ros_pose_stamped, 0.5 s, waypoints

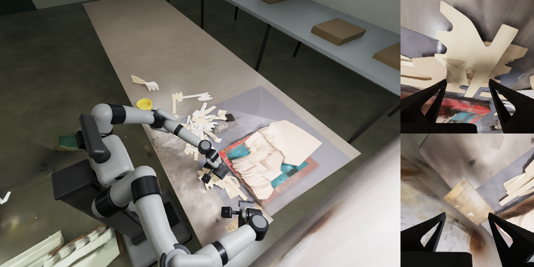R 382 -412 138, -1 0 -100, 63 78 0, 89. L 443 -113 31, 9 4 -100, -33 94 1, 86. Camera 108 -475 1046, 32 52 -80, 86 -52 1
right_pose: {position: {x: 0.3817, y: -0.4117, z: 0.1379}, orientation: {x: -0.335, y: -0.942, z: 0.000, w: 0.004}}
right_gripper: {position: 0.0892}
left_pose: {position: {x: 0.4430, y: -0.1133, z: 0.0311}, orientation: {x: -0.167, y: 0.985, z: 0.013, w: 0.047}}
left_gripper: {position: 0.0862}

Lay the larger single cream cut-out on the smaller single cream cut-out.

right_pose: {position: {x: 0.3815, y: -0.4115, z: 0.1379}, orientation: {x: -0.336, y: -0.942, z: 0.000, w: 0.005}}
left_pose: {position: {x: 0.4202, y: -0.1013, z: 0.1241}, orientation: {x: -0.168, y: 0.984, z: 0.014, w: 0.048}}
